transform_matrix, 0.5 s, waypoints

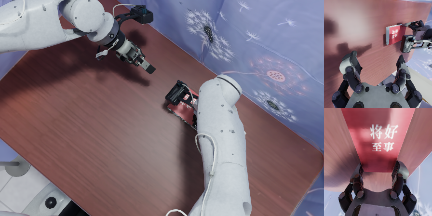R 519 -88 28, 0 0 -100, 100 -4 0, 88. L 524 149 122, 13 -56 -82, -14 -83 54, 101. Camera 311 -64 956, 16 10 -98, 58 -81 1
right matrix: 0.044 0.999 -0.002 0.519 0.999 -0.044 0.003 -0.088 0.003 -0.002 -1.000 0.028; gripper: 0.088
left matrix: 0.982 -0.137 0.127 0.524 -0.044 -0.830 -0.556 0.149 0.182 0.540 -0.822 0.122; gripper: 0.101

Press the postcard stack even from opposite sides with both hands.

right matrix: 0.043 0.999 -0.003 0.520 0.999 -0.043 0.004 -0.088 0.004 -0.003 -1.000 0.025; gripper: 0.100
left matrix: 0.984 -0.127 0.127 0.526 -0.037 -0.833 -0.551 0.149 0.176 0.538 -0.825 0.123; gripper: 0.100
